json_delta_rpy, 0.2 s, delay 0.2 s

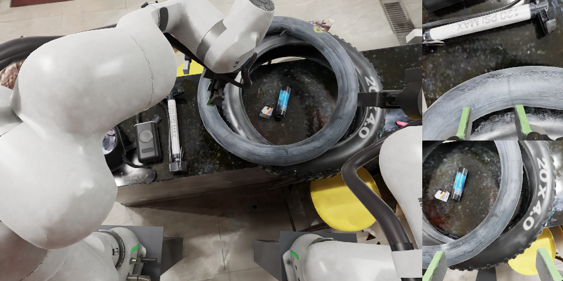R 350 -353 396, 46 -1 -89, 3 -100 2, 91. L 459 23 192, -11 29 -95, 99 1 -11, 49. Camera 65 -4 923, 32 3 -95, 3 -100 -2

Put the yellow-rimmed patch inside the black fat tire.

{"left": {"position": {"x": -5.9, "y": 28.6, "z": -0.2}, "rotation": {"roll": 0.0, "pitch": -0.3, "yaw": 2.6}}}
